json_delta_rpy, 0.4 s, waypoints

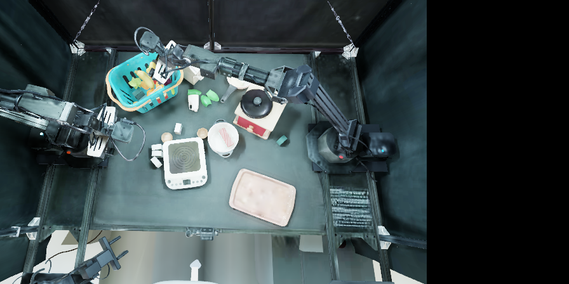R 252 212 134, 25 71 -66, -94 34 1, 45. L -32 282 151, -4 -25 -97, 99 -16 0, 63. Camera -234 -28 876, 27 2 -96, 2 -100 -1

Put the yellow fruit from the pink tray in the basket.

{"right": {"position": {"x": 14.7, "y": 3.2, "z": 13.0}, "rotation": {"roll": 2.8, "pitch": -1.4, "yaw": -1.7}, "grip": 0.99}, "left": {"position": {"x": 0.3, "y": 0.3, "z": -0.2}, "rotation": {"roll": -0.1, "pitch": 0.0, "yaw": 0.0}}}
